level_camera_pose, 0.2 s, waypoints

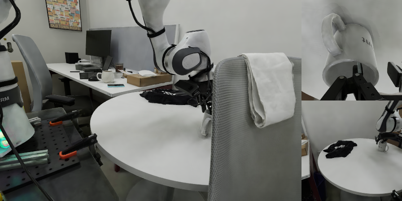R 268 263 618, 34 93 11, -32 0 95, 46. Camera 342, 2 34 94, 100 -6 0
R567566405534593511468500595046

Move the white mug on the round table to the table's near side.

R568567405535593512468500595046
